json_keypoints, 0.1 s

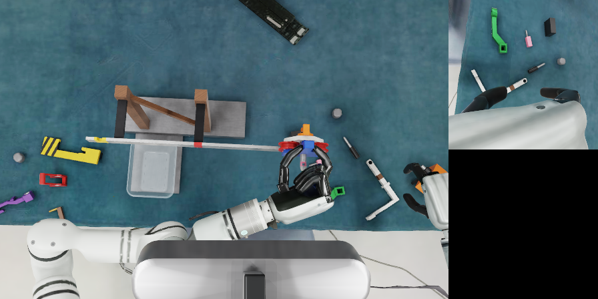R 324 -381 187, 31 42 -85, 92 9 38, 44, tips 1 98 117, -9 134 138, -14 82 80, -29 82 69, -48 84 66. L 373 -137 349, 100 -7 2, -7 -100 -1, 17, tips -5 100 107, 14 115 135, 14 82 75, 29 81 63, 47 85 58. Camera 218 13 1135, 19 0 -98, 0 -100 0
{"right": {"points": [286.7, -431.4, 289.0, 294.7, -383.6, 174.6, 354.0, -377.8, 199.3], "thumb": [0.8, 98.2, 117.2], "index": [-9.4, 133.8, 138.4], "middle": [-13.6, 82.2, 79.9], "ring": [-29.1, 81.9, 68.7], "little": [-48.2, 84.3, 66.0]}, "left": {"points": [252.9, -128.3, 347.4, 371.2, -155.8, 349.1, 373.9, -118.7, 349.7], "thumb": [-5.5, 99.5, 106.9], "index": [13.6, 114.6, 135.4], "middle": [13.8, 82.1, 75.5], "ring": [28.8, 81.3, 63.5], "little": [46.8, 85.2, 58.2]}}

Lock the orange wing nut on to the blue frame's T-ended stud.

{"right": {"points": [286.8, -431.3, 289.2, 291.9, -383.7, 173.5, 357.1, -377.3, 200.8], "thumb": [0.9, 98.7, 116.5], "middle": [-13.6, 82.2, 79.8]}, "left": {"points": [253.1, -115.2, 347.5, 372.0, -134.1, 349.4, 373.5, -114.1, 349.7], "thumb": [-5.4, 99.5, 107.0]}}
